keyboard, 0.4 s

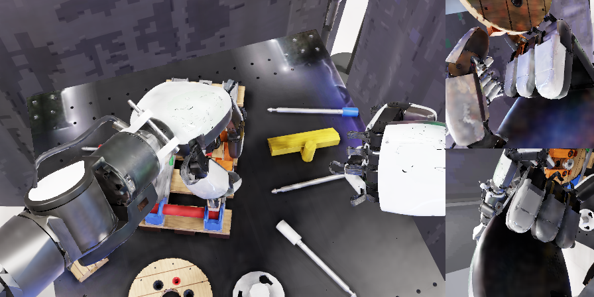R 184 534 294, -10 93 35, 99 8 7, 28, tips 33 96 71, 33 43 77, 25 75 6, 39 75 -6, 52 74 -22. L 13 560 292, 71 70 -8, 11 0 99, 21, tips 23 -91 68, 22 -44 70, 23 -72 9, 39 -70 -3, 56 -67 -12. Camera 698, 0 87 49, 100 0 0

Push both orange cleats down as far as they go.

R> a9 r2 w2 i12 q5 l6 x3 L> a23 r27 s7 i4 e1 l2 z7 thumb 0 -1 0
